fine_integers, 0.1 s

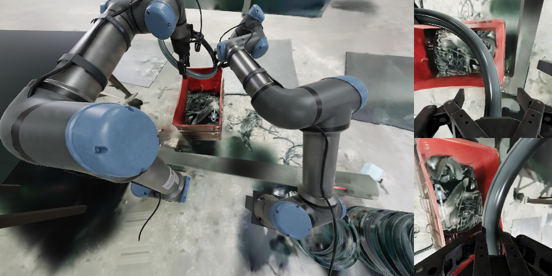R 750 111 597, -6 60 -80, -2 80 60, 17. L 574 232 688, -2 6 -100, -99 -12 1, 88. Camera 50 -30 1125, 36 16 -92, 21 -97 -9
75002,11144,59730,567,-29262,-9804,1736,57375,23242,68789,-23210,20670,771,8757

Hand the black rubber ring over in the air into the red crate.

74997,11162,59745,539,-29254,-9782,4,57310,23227,68852,-23207,20656,780,8360
